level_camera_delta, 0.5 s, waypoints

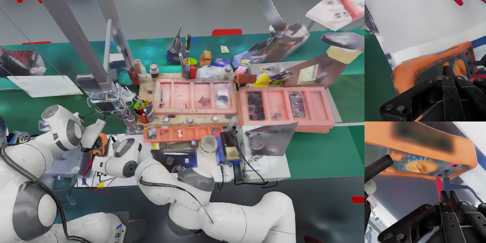R -473 1067 222, -73 65 20, 36 62 -70, 8. L -457 1028 307, 15 98 -10, -33 -5 -94, 0. Camera 1141, -1 92 39, 100 1 0

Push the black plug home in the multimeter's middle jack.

R508518517500500500492 L502522499501500500500
